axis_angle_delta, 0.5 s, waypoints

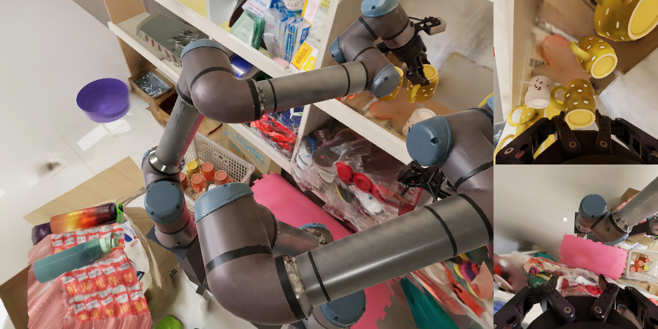R 253 -344 1077, 0 0 -100, -1 100 0, 88. L 662 -252 1125, 33 -64 -69, 94 23 24, 61. Camera -248 -144 1723, 49 28 -82, 49 -87 0

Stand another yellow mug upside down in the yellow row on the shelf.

right position: 0.0 0.0 0.0
left position: 2.2 -0.8 -6.3; rotation: 0.57 0.82 -0.09 19.6; gripper: 2.0
